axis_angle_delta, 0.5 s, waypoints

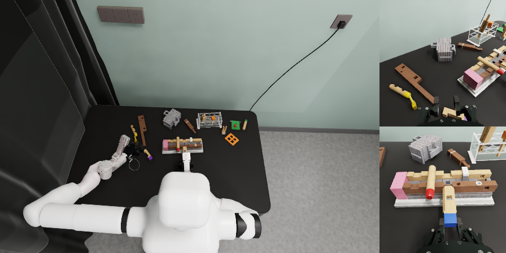R 410 1 63, 86 9 -50, 10 -99 0, 22. L 454 274 144, 79 -45 -42, -50 -87 0, 28. Camera -137 -11 1309, 53 0 -85, 3 -100 3

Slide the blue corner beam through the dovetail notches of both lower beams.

right position: 0.9 0.1 -0.3; rotation: 0.45 0.75 -0.48 0.7; gripper: 2.0
left position: 0.0 0.0 0.0; gripper: 2.8
